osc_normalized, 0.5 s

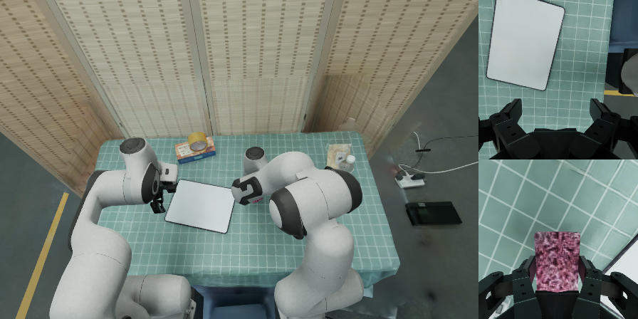R 452 -89 61, -2 0 -100, -41 91 0, 51. L 322 249 308, -4 -1 -100, -100 -1 4, 85. Camera -107 -43 1251, 53 1 -85, -2 -100 -3

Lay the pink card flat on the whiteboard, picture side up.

[-0.046, 0.355, 0.006, -0.007, -0.005, 0.017, 0.74, 0.000, 0.000, 0.000, 0.000, 0.000, 0.000, -1.00]
